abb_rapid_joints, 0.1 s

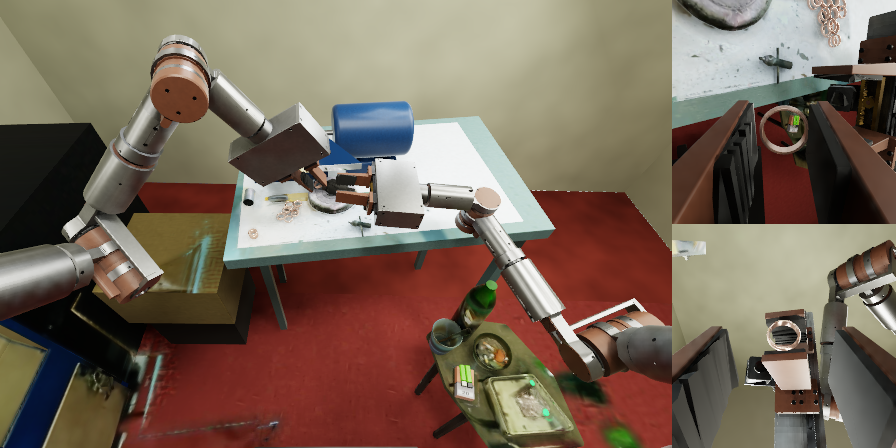R joints -66 81 80 -79 105 67 99, 608 -15 165, 4 100 9, -100 4 -1, 40. L joints -141 -92 131 -103 -41 102 -78, 606 38 184, 18 -52 -84, -3 -85 52, 21. Torso joints 525. Base. Head 0 49. Camera 152 -2 589, 65 0 -76, 0 -100 0
T_ROB_R: MoveAbsJ [-66.1,80.9,79.9,-78.8,105.2,66.8,98.6], vmax, fine, tool0;
T_ROB_R: g_MoveTo 40.2;
T_ROB_L: MoveAbsJ [-140.7,-92.4,130.8,-102.6,-41.4,101.9,-77.8], vmax, fine, tool0;
T_ROB_L: g_MoveTo 20.9;
Set_torso [524.7];
Set_base [0.0,0.0,0.0];
Set_head [0.0,48.6];

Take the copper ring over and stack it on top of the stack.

T_ROB_R: MoveAbsJ [-66.4,79.9,80.5,-79.9,105.7,67.3,99.6], vmax, fine, tool0;
T_ROB_R: g_MoveTo 39.7;
T_ROB_L: g_MoveTo 0.0;
Set_head [0.0,48.5];
